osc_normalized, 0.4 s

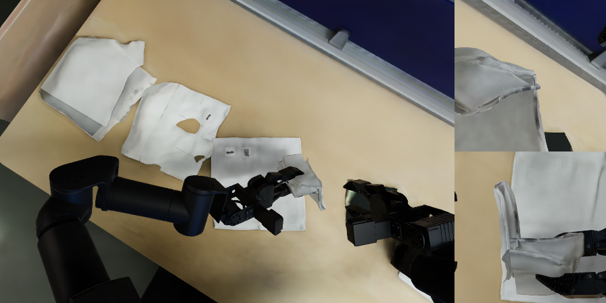R 445 -80 249, 7 29 -96, 75 61 24, 49. L 429 38 155, 73 -56 -41, -67 -43 -60, 27. Camera 296 193 1015, 11 6 -99, 52 -86 0

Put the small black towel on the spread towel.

[-0.003, -0.154, -0.102, -0.003, 0.010, -0.057, 0.08, 0.040, 0.320, 0.016, 0.252, -0.145, -0.096, 1.00]
